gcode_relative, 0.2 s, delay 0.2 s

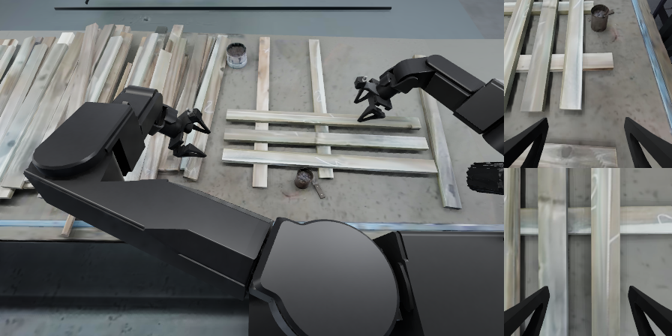R 545 -81 116, 1 42 -91, 100 -4 -1, 79. L 379 427 160, -3 -71 -70, -100 5 -1, 80. Camera -3 277 752, 45 1 -89, 1 -100 -1

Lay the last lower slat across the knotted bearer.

M2
